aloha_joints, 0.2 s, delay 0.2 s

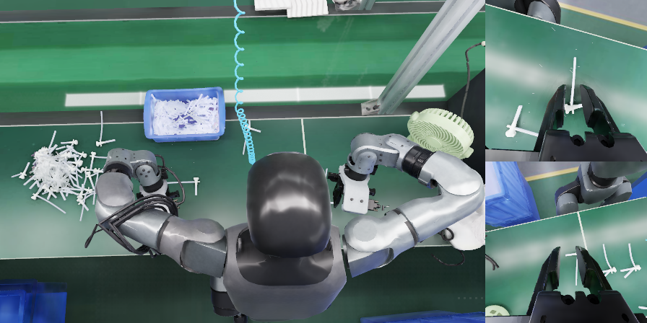R joints -87 -83 91 -20 11 -44 76, 119 -158 99, -47 9 -88, 20 98 0, 22. L joints -61 81 -82 29 12 -81 -59, 111 262 13, -50 -16 -85, -30 96 0, 22. Camera -55 74 965, 31 0 -95, 0 -100 0
[-1.060, 1.408, -1.437, 0.499, 0.207, -1.417, -1.024, 0.26, -1.520, -1.441, 1.586, -0.341, 0.196, -0.768, 1.333, 0.27]

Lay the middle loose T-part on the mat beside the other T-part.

[-1.053, 1.391, -1.427, 0.520, 0.224, -1.417, -1.019, 0.00, -1.520, -1.441, 1.586, -0.341, 0.196, -0.768, 1.333, 0.27]
